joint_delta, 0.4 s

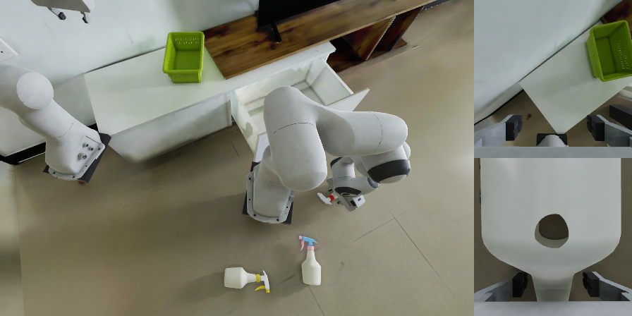R joints -70 101 0 -80 12 170 10, 128 -781 36, -4 19 -98, -73 -68 -10, 69. L joints 0 -39 -1 -159 -1 120 44, 330 378 751, 1 0 -100, 1 -100 0, 78. Camera -269 -311 1217, 40 9 -91, 20 -98 0

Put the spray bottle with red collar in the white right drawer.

R501495500495501501500441
